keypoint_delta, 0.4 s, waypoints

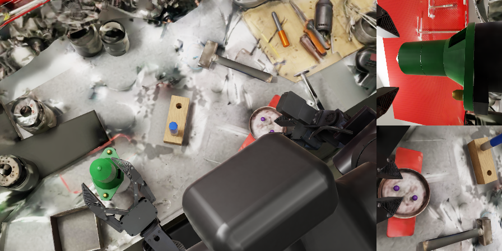R 229 1103 237, -37 91 20, 46 0 89, 29. L -199 957 113, -66 -26 71, -73 -1 -68, 78. Camera 1203, 0 98 22, 100 0 0

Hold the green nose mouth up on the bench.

R492541505501499505497499497 L501559509504501504498500498
